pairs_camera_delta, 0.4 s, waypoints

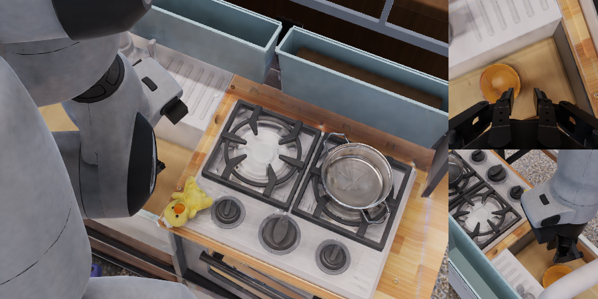R -133 5 959, 0 25 97, 69 70 -18, 28. Camera 859, 0 -43 -90

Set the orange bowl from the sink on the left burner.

position x=-6 y=+11 z=+63 rotation rx=+0.4 ry=-1.0 rz=-1.7
